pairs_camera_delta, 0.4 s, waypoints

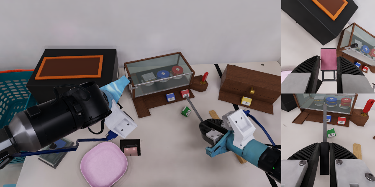R 216 105 602, -45 -26 86, 86 -40 32, 18. L -95 19 539, -4 0 100, 74 -67 3, 34. Camera 752, 0 -63 -77

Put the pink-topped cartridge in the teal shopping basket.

R: position x=+0 y=+0 z=+0 grip=-18 | L: position x=-99 y=-6 z=-40 rotation rx=+6.4 ry=-5.4 rz=-35.9 grip=-34
